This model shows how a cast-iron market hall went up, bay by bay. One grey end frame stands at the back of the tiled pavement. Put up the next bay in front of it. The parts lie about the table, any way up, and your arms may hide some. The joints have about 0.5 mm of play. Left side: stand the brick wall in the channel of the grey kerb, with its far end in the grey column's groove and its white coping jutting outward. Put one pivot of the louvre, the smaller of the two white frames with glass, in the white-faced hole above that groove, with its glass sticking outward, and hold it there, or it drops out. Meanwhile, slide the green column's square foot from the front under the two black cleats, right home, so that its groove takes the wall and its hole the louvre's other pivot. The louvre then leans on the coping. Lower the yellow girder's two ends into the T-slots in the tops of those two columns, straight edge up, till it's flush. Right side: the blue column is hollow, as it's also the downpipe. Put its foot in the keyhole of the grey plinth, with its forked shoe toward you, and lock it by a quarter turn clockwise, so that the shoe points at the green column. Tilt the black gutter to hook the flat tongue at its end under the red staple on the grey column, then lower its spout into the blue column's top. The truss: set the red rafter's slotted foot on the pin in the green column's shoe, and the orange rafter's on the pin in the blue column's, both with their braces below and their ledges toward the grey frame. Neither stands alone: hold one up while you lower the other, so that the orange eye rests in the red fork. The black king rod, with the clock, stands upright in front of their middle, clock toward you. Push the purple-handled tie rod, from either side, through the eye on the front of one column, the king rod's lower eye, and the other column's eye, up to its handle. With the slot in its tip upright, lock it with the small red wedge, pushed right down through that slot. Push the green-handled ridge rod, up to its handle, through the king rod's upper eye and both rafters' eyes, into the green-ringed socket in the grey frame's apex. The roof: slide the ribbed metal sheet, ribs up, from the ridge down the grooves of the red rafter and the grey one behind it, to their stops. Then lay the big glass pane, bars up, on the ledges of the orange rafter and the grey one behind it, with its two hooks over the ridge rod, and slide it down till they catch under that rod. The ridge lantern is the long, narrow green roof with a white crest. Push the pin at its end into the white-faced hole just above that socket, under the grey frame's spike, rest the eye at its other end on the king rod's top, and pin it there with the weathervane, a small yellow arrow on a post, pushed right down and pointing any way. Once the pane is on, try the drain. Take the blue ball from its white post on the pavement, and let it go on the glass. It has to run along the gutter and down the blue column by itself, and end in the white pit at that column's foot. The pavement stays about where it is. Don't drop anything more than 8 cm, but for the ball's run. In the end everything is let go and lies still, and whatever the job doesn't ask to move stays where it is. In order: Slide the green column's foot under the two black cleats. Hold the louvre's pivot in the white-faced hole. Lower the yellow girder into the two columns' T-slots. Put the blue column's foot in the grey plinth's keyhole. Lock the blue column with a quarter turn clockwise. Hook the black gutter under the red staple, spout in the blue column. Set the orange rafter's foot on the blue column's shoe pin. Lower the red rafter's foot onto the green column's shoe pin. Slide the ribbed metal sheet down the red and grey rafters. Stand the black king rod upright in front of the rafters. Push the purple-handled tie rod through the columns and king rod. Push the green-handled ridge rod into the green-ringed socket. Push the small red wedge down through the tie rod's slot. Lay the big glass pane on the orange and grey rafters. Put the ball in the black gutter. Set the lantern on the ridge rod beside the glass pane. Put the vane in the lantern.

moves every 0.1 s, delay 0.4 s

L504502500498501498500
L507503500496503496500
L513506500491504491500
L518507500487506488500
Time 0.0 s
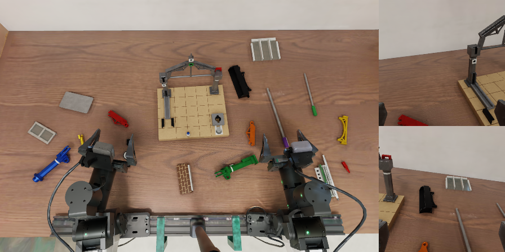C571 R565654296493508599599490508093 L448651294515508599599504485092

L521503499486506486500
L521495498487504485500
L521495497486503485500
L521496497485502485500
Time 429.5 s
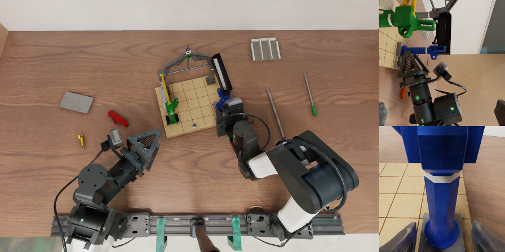C571 R529683330475533591597501526046 L479646289564517575514402510092

R496494506
R496494506
R496494506
R496494507
R497495505
R499498502
hold
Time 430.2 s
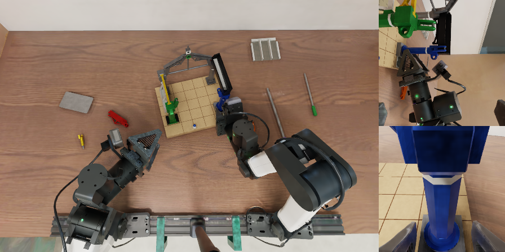C571 R528682331475533591596501526046 L479646289564517575514402510092

hold
R499500501501500500460
R499499501501500500460
R499500501500500500478
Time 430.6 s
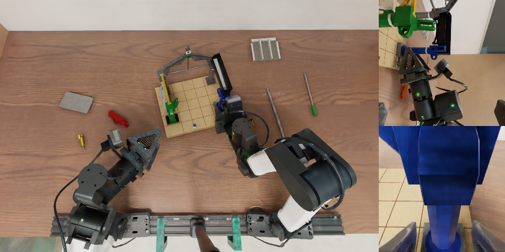C571 R528681332475531591596501526046 L479646289564517575514402510092

R500499501500500500482
R500499501500500500482
R499499501500500500482
hold
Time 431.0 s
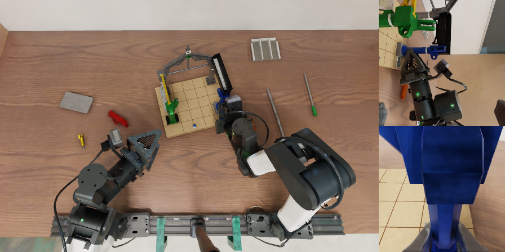C571 R528682332474531592596501527019 L479646289564517575514402510092

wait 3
R498499500
R497499499
R497499497
R498499496500501500490
R498500494500503500490
R497500492500503500490
R497500489500504501490
R496500487499504501490
R496501485499505502490
R496501483499504502490
R496501481499505502490
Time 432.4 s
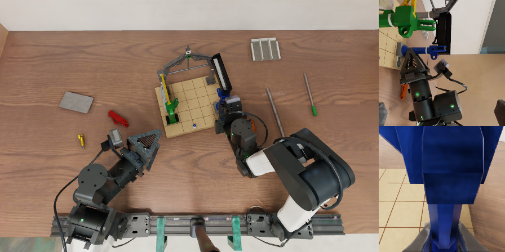C571 R527682331477531592597500525019 L479646289564517575514402510092

R496501480499505502490
R497501480499505502490
R497501480499505502490
R497502479499505502490
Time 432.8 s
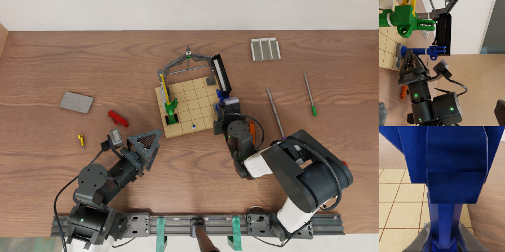C571 R527681330481531593598499520019 L479646289564517575514402510092

R498501479499505502490
R498501479499505502490
R499501479499505502490
R500501479499505502490
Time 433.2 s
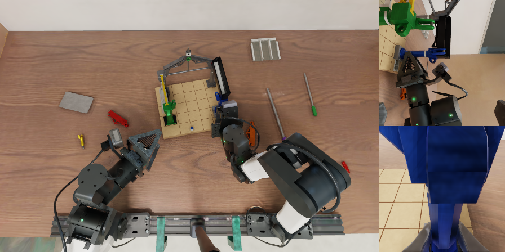C571 R526682327485531594599499516019 L479646289564517575514402510092

R500501479499505502490
R501501480499504502490
R501501481499504502490
R502501483499503502490
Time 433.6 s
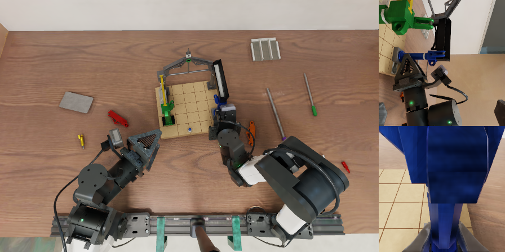C571 R525682325489531595599499511019 L479646289564517575514402510092

R502501484499503502490
R503501485
R503501486
R503501486
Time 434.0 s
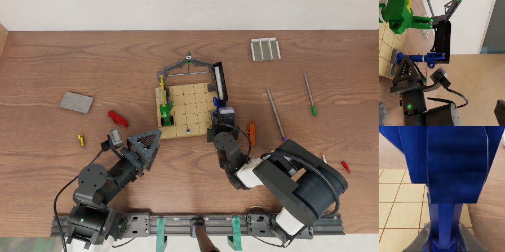C571 R524682323492531595600500508019 L479646289564517575514402510092

R503501486
R503501486
R503501487
R503501487
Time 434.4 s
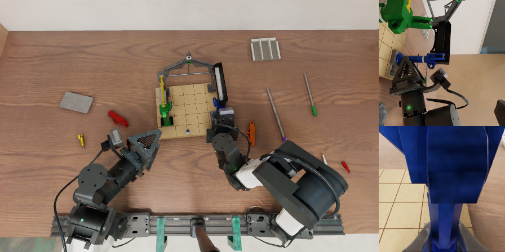C571 R524682323493531595600500508019 L479646289564517575514402510092

R504501487
R503501487
R504501487
R503501487
R503501487
R503501487
R503501487
R503501487
R504501489
R504501490
R504501491
R504501491
R504501491
R504501491
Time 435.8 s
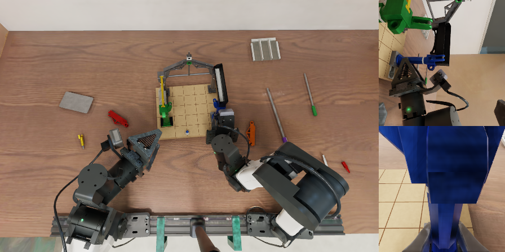C571 R524682321493531595600501507019 L479646289564517575514402510092

R504501491
R504501491
R504501491
R504501491
R504501491
R505501490
R506501489
R507501488
R507501488
R508501489
R509501489
R509501489
R509501490
R509501491
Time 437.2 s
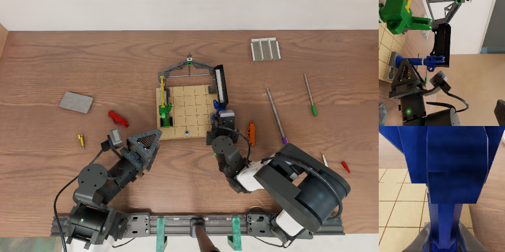C571 R524682320492531595600501508019 L479646289564517575514402510092

R509501492
R509501492
R509501492
R509501492
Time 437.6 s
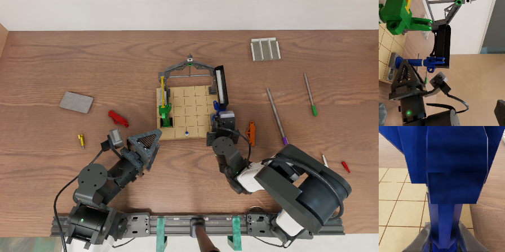C571 R524682320492531595600501509019 L479646289564517575514402510092

R509501492
R509501492
R509501492
R509501492
R509501492
R509501492
R509501492
R509501492
R507501493
R505501495500501500490
R503500497
R502500497500501500530
R503500497500501500530
R503500497500501500522
R503500498
R503500498
R503500498
R503500498
R503500498
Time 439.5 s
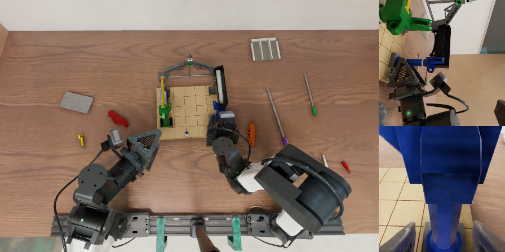C571 R524682320492532595600501508047 L479646289564517575514402510092

R503500498
R502500498
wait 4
R500498495
R500496491
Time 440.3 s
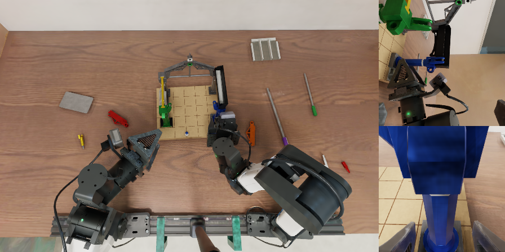C571 R525682319492532595600501508048 L479646289564517575514402510092

R500493483
R501491477
R503485474
R505479474
R507475479499503502524
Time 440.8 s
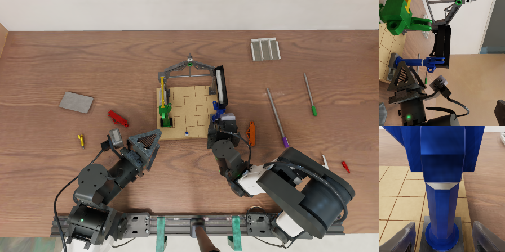C571 R524681316492532594600501509048 L479646289564517575514402510092

R509475485498503503524
R512479494495504504511
R512483501493505504500
R510481506491505505500
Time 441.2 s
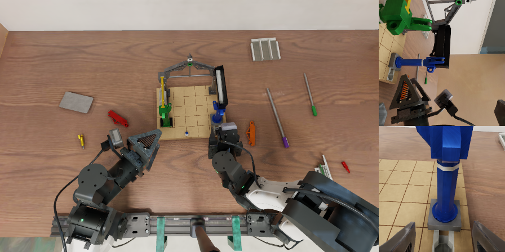C571 R525676306491535593599498510060 L479646289564517575514402510092

R507476510490504508500
R507474511488504509500
R507474510486504509500
R508475510484504509500
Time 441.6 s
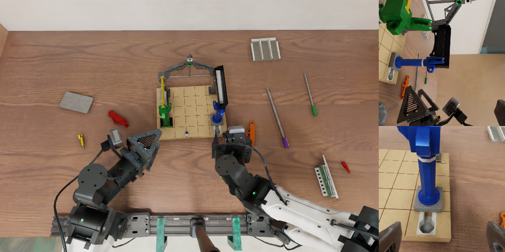C571 R532673302497545589600494506071 L479646289564517575514402510092

R510476510483504510500
R511490510482503510500
R511503509481503509500
R511518507479502507500
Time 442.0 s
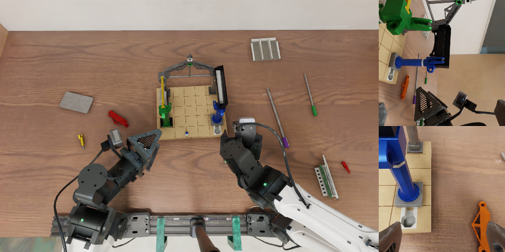C571 R539669302504561579600495499071 L479646289564517575514402510092

R510524507479502506500
R505517507485500506500
R503513507488499505500
R503510508489499505500
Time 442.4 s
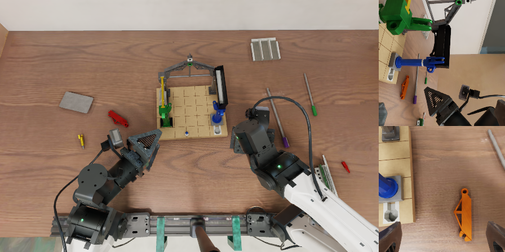C571 R547670303508578563600498491071 L479646289564517575514402510092

R504510509490499504500
R503508509492499503500
R501505508493498503500
R500502508495498503500
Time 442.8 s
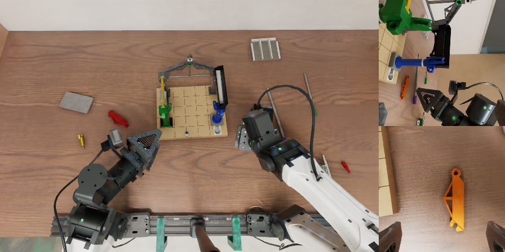C571 R551677303508587548599499487071 L479646289564517575514402510092

R500501509496498503500
R500501509496498503500
R501503509496499502500
R502503509496499502500
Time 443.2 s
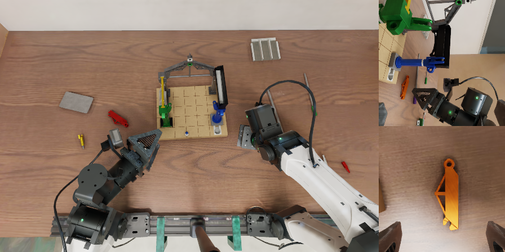C571 R553681303507591540599498485071 L479646289564517575514402510092

R501502509496499502500
R500499509498499502500
R498497509499498502500
R498496509
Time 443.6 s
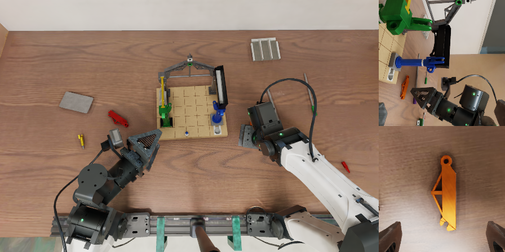C571 R554683302507593536599498485071 L479646289564517575514402510092

R498496509
R498496510
R498496509
R498496509
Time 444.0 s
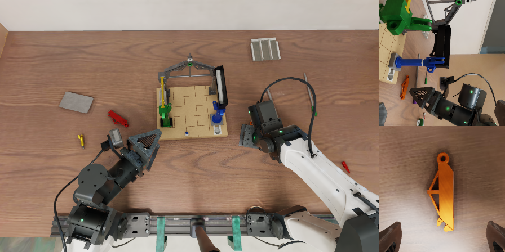C571 R555684302507594534599498485071 L479646289564517575514402510092

R498497509
R498497509
R498497509
R498497509
R498497509
R499497507
R499498504
R499499502
hold
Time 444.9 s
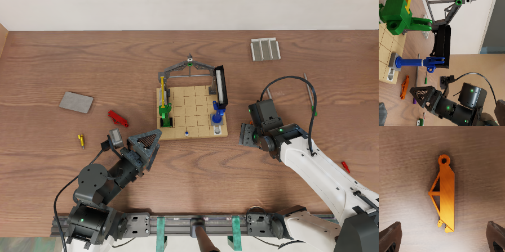C571 R554683304507594534599498485071 L479646289564517575514402510092

hold
R500504503
R501509505
R501516507
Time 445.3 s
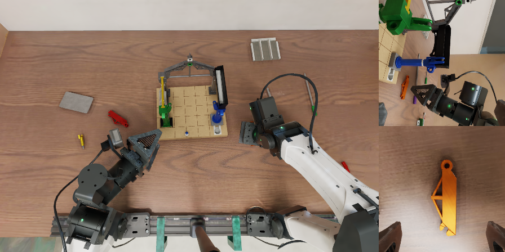C571 R554683305505594534599499486071 L479646289564517575514402510092

R502520508
R503522504
R503519497
R503519494497499500500
R503519494
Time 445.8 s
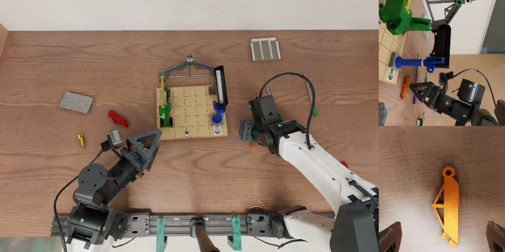C571 R554686308505593535599500486071 L479646289564517575514402510092

R504520494497500500500
R504519492496500499500
R504518492497500499500
R503517493
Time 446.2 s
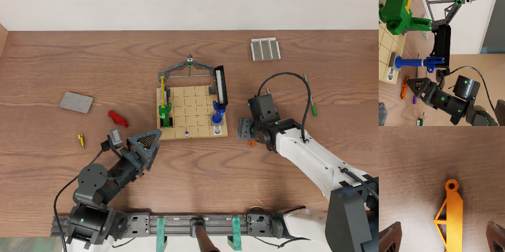C571 R554689311504593536599501486071 L479646289564517575514402510092

R503517493
R503515491497500500500
R503512490497500500500
R503510491
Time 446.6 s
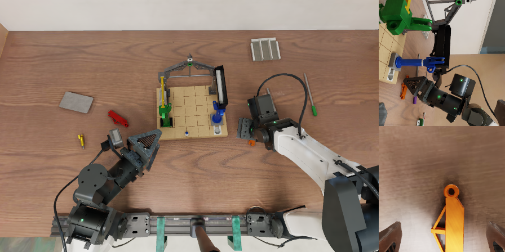C571 R554692312505593536599500486071 L479646289564517575514402510092

R503510491
R503510491
R503509491
R503509491
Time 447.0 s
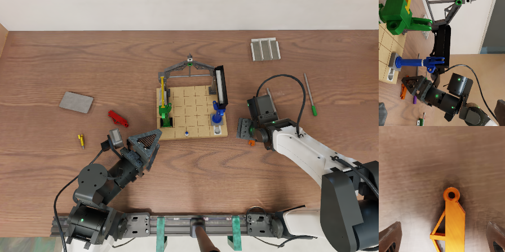C571 R555693312504594535599500487071 L479646289564517575514402510092

R503509491
R502509491
R502509491
R502508492
R502507493
R502506493
R501506494
R501505495
R502506494
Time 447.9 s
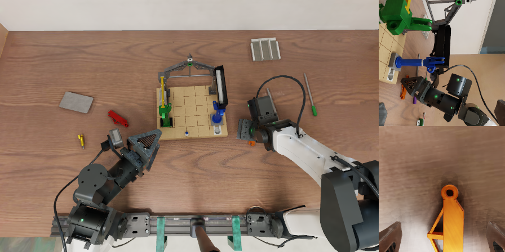C571 R555694311505594534599500487071 L479646289564517575514402510092

R501506494
R501506494
R502505495
R501505495
R501506495
R501506495
R501505494
R501505495
R501505495
R502507492
R502509490498500499500
R502506492
R501502497
R500502498
R500502498
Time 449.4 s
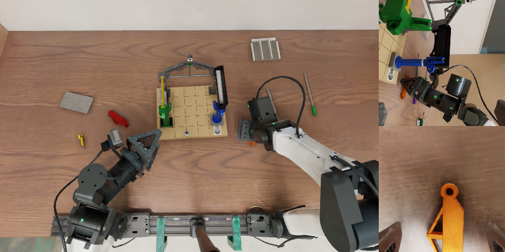C571 R555695310505594534599500486071 L479646289564517575514402510092

R500501498
hold
hold
hold
hold
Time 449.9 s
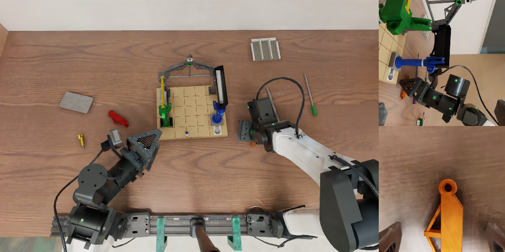C571 R555695310505594533599500486071 L479646289564517575514402510092

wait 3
R499500500501500500460
R499500500501500500460
R500501500501500500460
R500501500501500500468
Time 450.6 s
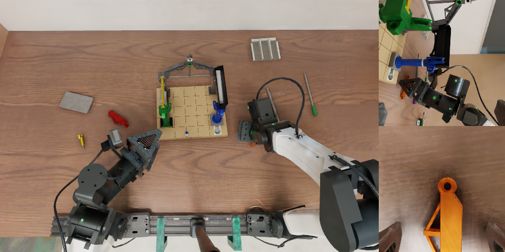C571 R555695310505594533599499486071 L479646289564517575514402510092

R500501499501500500470
R500501499500500500470
R500501500501500500470
hold
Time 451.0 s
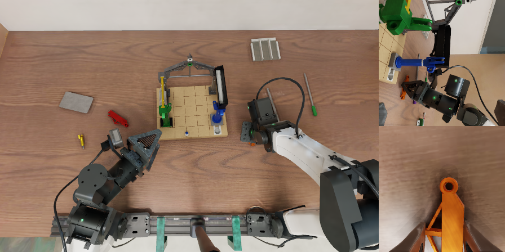C571 R555695309505594533599500487031 L479646289564517575514402510092

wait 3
R500493499 L503500499499502503500
R500485498 L507499499499505505500
R498471497501498500490 L513495499499510511500
R494456501504496502490 L518488498500515514500
R493459509507496503490 L516485498503513511500
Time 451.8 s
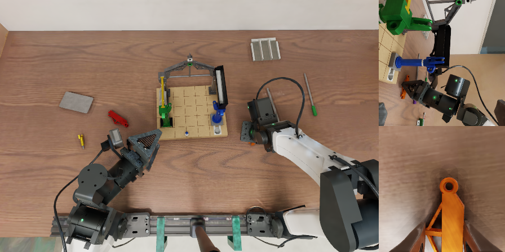C571 R555695310505594533599500487031 L479647289564518574515402511092

R489464507510491504490 L517485497505516511500
R486470497510487505490 L519486496504518513500
R483471488511482505490 L523484497504522514500
R481476481510479505490 L525481497506524514500
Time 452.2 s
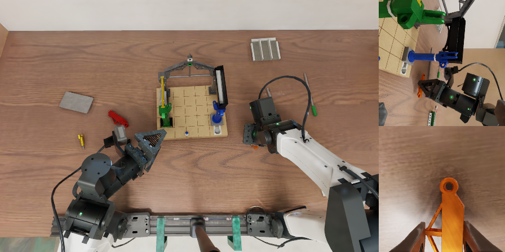C571 R556688307505595532599499488031 L481648289567530568527405515092

R480481478509476505490 L526482497507526513500
R479481478510476506490 L526483498507527511500
R478481478510475506490 L526484499507528510500
R477480479510475506490 L527485499507529508500
